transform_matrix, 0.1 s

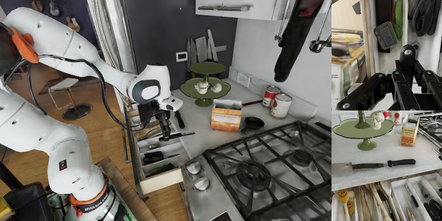R 359 -19 57, -7 -6 -100, 46 89 -9, 24. Camera 28 -482 592, 50 66 -56, 75 -65 -10
matrix: -0.887 0.456 -0.069 0.359 0.460 0.886 -0.064 -0.019 0.032 -0.089 -0.996 0.057; gripper: 0.024

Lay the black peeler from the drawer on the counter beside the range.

matrix: -0.878 0.468 -0.101 0.384 0.476 0.877 -0.069 -0.067 0.056 -0.109 -0.992 0.062; gripper: 0.000
